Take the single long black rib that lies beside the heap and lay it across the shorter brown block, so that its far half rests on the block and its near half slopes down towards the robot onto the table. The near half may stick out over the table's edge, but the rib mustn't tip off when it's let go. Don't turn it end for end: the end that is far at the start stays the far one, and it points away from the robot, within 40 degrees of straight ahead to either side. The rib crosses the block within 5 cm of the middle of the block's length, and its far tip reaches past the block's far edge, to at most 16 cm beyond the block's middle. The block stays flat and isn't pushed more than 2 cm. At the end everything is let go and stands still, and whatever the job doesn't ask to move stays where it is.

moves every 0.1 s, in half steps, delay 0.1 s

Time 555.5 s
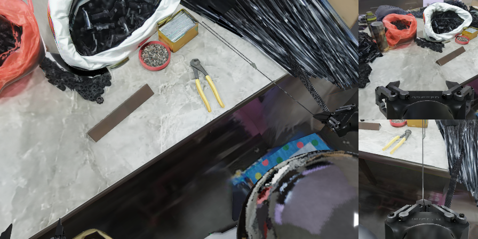C567 R587779369450574544565499576003e665677270 L423745298490557582599501511102e479699160

R397506433499494502498e491528491
R396504435501494503498e490534493
R395504437501494503498
R396504435499494502498
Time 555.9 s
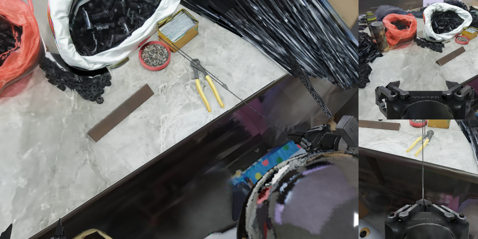C567 R568781356448575542562499578003e664682269 L423745298490557582599501511102e479699160

R396502435499494502498
R395502437
R395504437499494502498
R395502437498494504498
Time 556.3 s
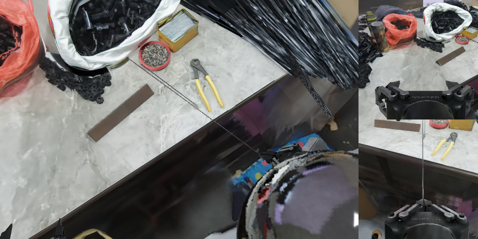C567 R549783343448575540559499580003e660692270 L423745298490557582599501511102e479699160

R407510445
R415518452500496504498e463568501
R441538466e472552510
R466552479
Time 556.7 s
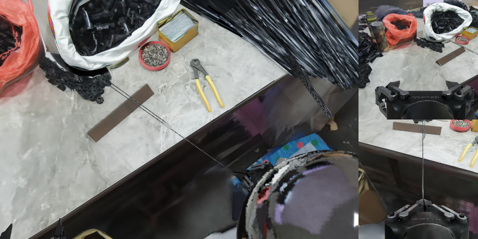C567 R533787333445574538557500582003e654705269 L423745298490557582599501511102e479699160

R486550492
R494540499
R499528502
R500518500e501504519
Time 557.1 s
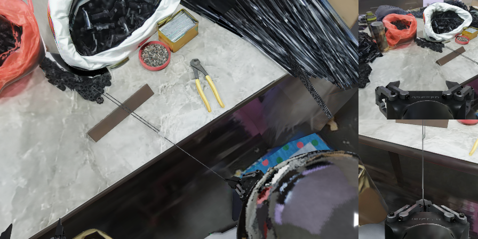C567 R531795332445574538557500582003e652709270 L423745298490557582599501511102e479699160

R499508502e503500520
R500504504
hold
hold
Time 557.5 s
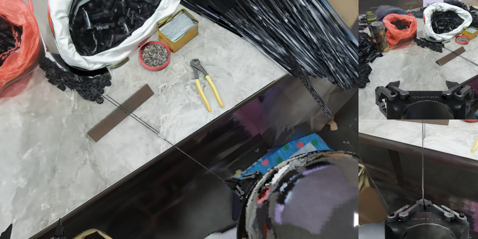C567 R531796332445574538557500582003e652709272 L423745298490557582599501511102e479699160

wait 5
R500500500500500500518
R500500500500500500518
R500500500500500500514
hold
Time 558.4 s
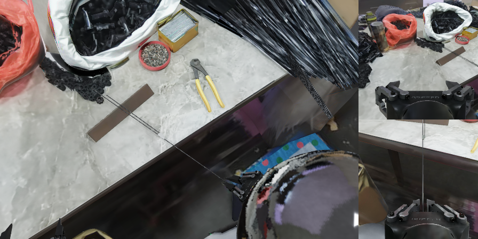C567 R531796332445574538557500582018e652709272 L423745298490557582599501511102e479699160

hold
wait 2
R504484497
R506470494
R512442491
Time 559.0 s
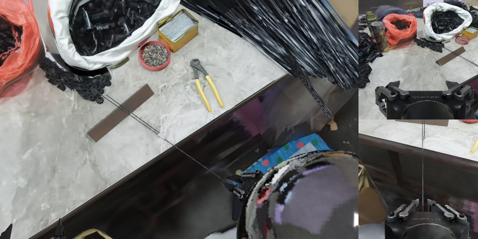C567 R531793332445574539557500582018e653707273 L423745298490557582599501511102e479699160

R518424487
R516418488e536440522
R514426487e532442529
R507458490
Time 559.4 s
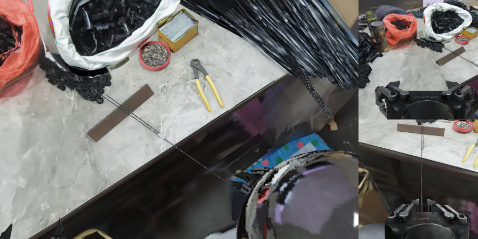C567 R535779330445574539558500582018e658699274 L423745298490557582599501511102e479699160

R501486494
hold
hold
hold
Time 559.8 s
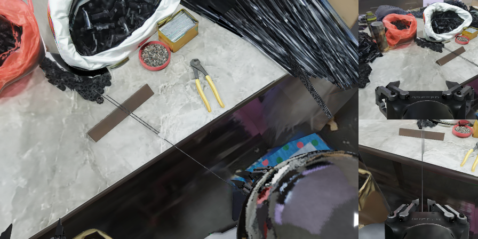C567 R535777329445574538557500582018e660696276 L423745298490557582599501511102e479699160

hold
hold
hold
hold
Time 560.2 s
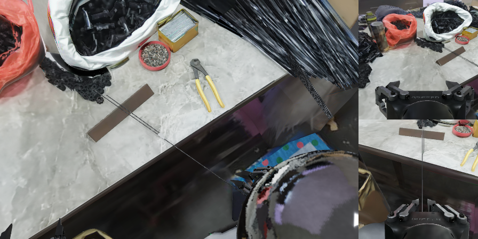C567 R535777329445574538557500582018e660696276 L423745298490557582599501511102e479699160

hold
hold
hold
hold
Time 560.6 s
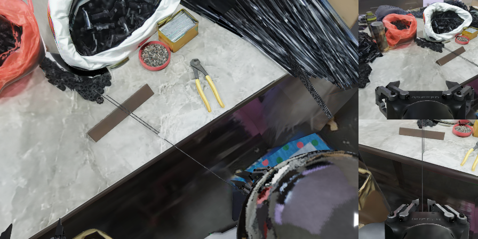C567 R535777329445574538557500582018e660696276 L423745298490557582599501511102e479699160

hold
hold
hold
hold
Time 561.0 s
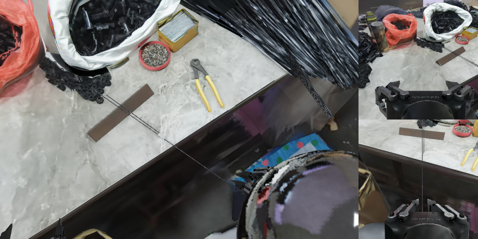C567 R535777329445574538557500582018e660696276 L423745298490557582599501511102e479699160

done
